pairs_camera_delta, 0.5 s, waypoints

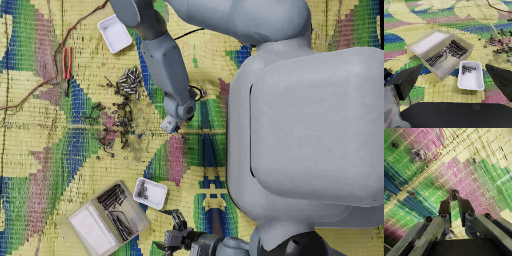R -37 -52 1319, 0 6 100, -82 -58 4, 13. L -119 324 1119, -79 -11 60, 18 -98 6, 101. Camera 1358, 0 -6 -100

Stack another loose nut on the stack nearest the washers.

R: position x=-2 y=-6 z=+8 rotation rx=+0.4 ry=-0.2 rz=+0.3 grip=-9 | L: position x=+0 y=+0 z=+1
